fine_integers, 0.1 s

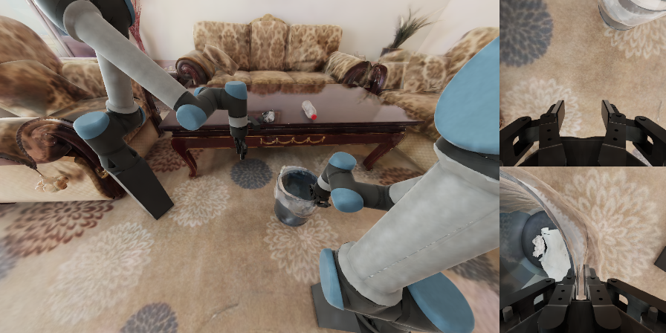R 281 -351 339, 3 4 -100, -66 -75 -5, 5. L 268 39 507, -3 -4 -100, -66 -75 5, 45. Camera -204 -239 957, 64 31 -70, 45 -89 1
28144,-35071,33863,-28964,10895,-255,538,26784,3926,50682,28915,-10873,-178,4471

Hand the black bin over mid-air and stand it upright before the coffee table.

34557,-43393,33374,-28919,10922,-288,30,26578,4138,50699,28961,-10874,-207,4462
